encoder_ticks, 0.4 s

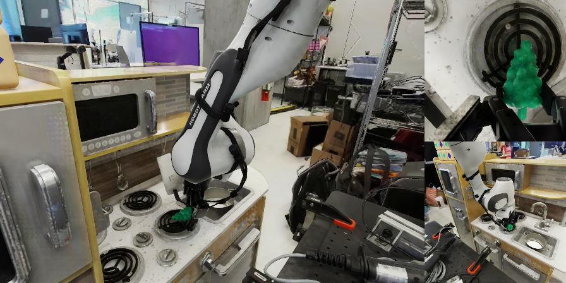R joints 3 58 -4 -102 13 169 105, 652 -20 102, 18 0 -98, 88 -45 16, 43. Camera 231 398 559, 60 -71 -36, -75 -66 5
2084,2705,2008,891,2200,3975,3244,43

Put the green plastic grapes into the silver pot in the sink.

2065,2657,2005,864,2196,3946,3220,3
